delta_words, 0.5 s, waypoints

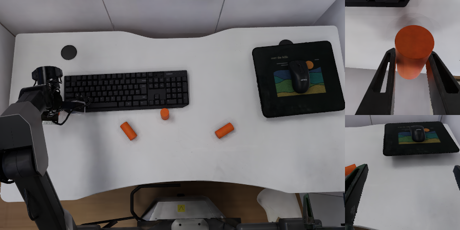R 384 720 -60, -2 12 99, 100 1 2, 92. L -412 905 206, -42 91 5, 3 6 -100, 28. Camera 945, 0 98 21, 100 0 0

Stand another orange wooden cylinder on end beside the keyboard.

L right 122 up 54 away 61 tipaway 32 ccw 18 tipright 7 close 15
